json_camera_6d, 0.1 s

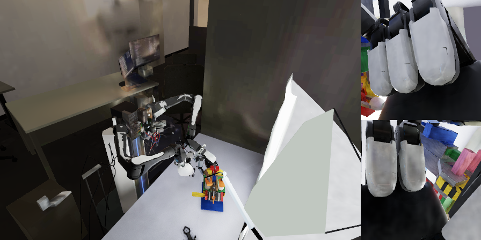R 80 271 1372, 71 -16 68, -7 -99 -15, 89, tips 28 131 77, 32 16 84, 22 77 10, 38 76 -3, 52 74 -17. L 164 357 1385, -19 88 -44, 98 20 -2, 16, tips 33 -90 73, 34 -47 74, 21 -71 12, 35 -70 -1, 51 -70 -13. Camera 1092, 0 -85 -53
{"right": {"position": [0.080, 0.271, 1.372], "rotation": [-0.696, -0.060, 0.715, -0.070, -0.986, -0.151], "gripper": 0.089, "thumb": [0.028, 0.131, 0.077], "index": [0.032, 0.016, 0.084], "middle": [0.022, 0.077, 0.010], "ring": [0.038, 0.076, -0.003], "little": [0.052, 0.074, -0.017]}, "left": {"position": [0.164, 0.357, 1.385], "rotation": [-0.065, 0.439, 0.896, 0.980, 0.195, -0.024], "gripper": 0.016, "thumb": [0.033, -0.090, 0.073], "index": [0.034, -0.047, 0.074], "middle": [0.021, -0.071, 0.012], "ring": [0.035, -0.070, -0.001], "little": [0.051, -0.070, -0.013]}}

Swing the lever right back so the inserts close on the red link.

{"right": {"position": [0.080, 0.271, 1.372], "rotation": [-0.696, -0.060, 0.716, -0.070, -0.986, -0.150], "gripper": 0.094, "thumb": [0.028, 0.131, 0.077], "index": [0.032, 0.016, 0.084], "middle": [0.022, 0.077, 0.010], "ring": [0.038, 0.076, -0.003], "little": [0.052, 0.074, -0.017]}, "left": {"position": [0.165, 0.358, 1.385], "rotation": [-0.060, 0.442, 0.895, 0.982, 0.188, -0.027], "gripper": 0.035, "thumb": [0.033, -0.090, 0.073], "index": [0.034, -0.046, 0.074], "middle": [0.021, -0.071, 0.012], "ring": [0.036, -0.070, -0.001], "little": [0.051, -0.070, -0.013]}}
